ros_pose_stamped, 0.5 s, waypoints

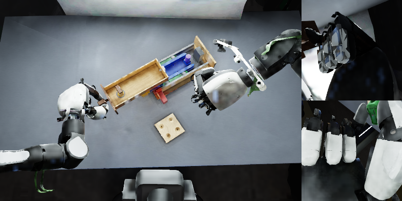R 407 -127 199, 14 11 -98, 64 -77 0, 17, tips 38 93 68, 40 51 74, 25 72 4, 39 72 -9, 55 69 -26. L 386 178 93, 42 -77 -48, 87 50 -3, 15, tips 31 -89 67, 31 -50 67, 17 -69 6, 32 -69 -7, 46 -70 -20. Camera 155 8 867, 29 2 -96, 0 -100 -2
right_pose: {position: {x: 0.4066, y: -0.1268, z: 0.1988}, orientation: {x: -0.936, y: -0.341, z: -0.083, w: 0.029}}
right_gripper: {position: 0.0169}
right_thumb: {thumb_x: 0.0383, thumb_y: 0.0932, thumb_z: 0.0680}
right_index: {index_x: 0.0402, index_y: 0.0512, index_z: 0.0737}
right_middle: {middle_x: 0.0251, middle_y: 0.0723, middle_z: 0.0041}
right_ring: {ring_x: 0.0395, ring_y: 0.0723, ring_z: -0.0086}
right_little: {little_x: 0.0545, little_y: 0.0688, little_z: -0.0255}
left_pose: {position: {x: 0.3862, y: 0.1782, z: 0.0931}, orientation: {x: 0.426, y: 0.749, z: -0.266, w: 0.433}}
left_gripper: {position: 0.0149}
left_thumb: {thumb_x: 0.0309, thumb_y: -0.0891, thumb_z: 0.0672}
left_index: {index_x: 0.0308, index_y: -0.0497, index_z: 0.0672}
left_middle: {middle_x: 0.0175, middle_y: -0.0688, middle_z: 0.0059}
left_ring: {ring_x: 0.0316, ring_y: -0.0690, ring_z: -0.0074}
left_little: {little_x: 0.0459, little_y: -0.0697, little_z: -0.0204}

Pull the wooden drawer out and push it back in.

right_pose: {position: {x: 0.4067, y: -0.1269, z: 0.1988}, orientation: {x: -0.936, y: -0.341, z: -0.083, w: 0.029}}
right_gripper: {position: 0.0000}
right_thumb: {thumb_x: 0.0384, thumb_y: 0.0934, thumb_z: 0.0680}
right_index: {index_x: 0.0402, index_y: 0.0511, index_z: 0.0738}
left_pose: {position: {x: 0.3733, y: 0.2038, z: 0.0952}, orientation: {x: 0.427, y: 0.750, z: -0.259, w: 0.433}}
left_gripper: {position: 0.0000}
